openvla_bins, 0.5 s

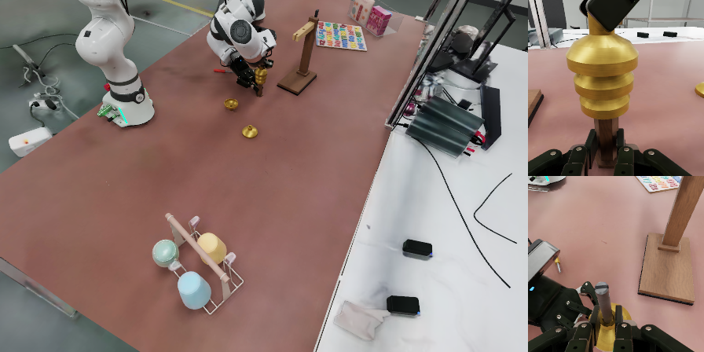R -11 -478 1230, 19 -10 98, 94 31 -15, 19. L -26 -411 1333, 65 76 -10, -70 53 -48, 25. Camera 859, 7 -59 -80

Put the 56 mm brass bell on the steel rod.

127 128 128 128 128 128 116 128 128 128 128 128 128 0
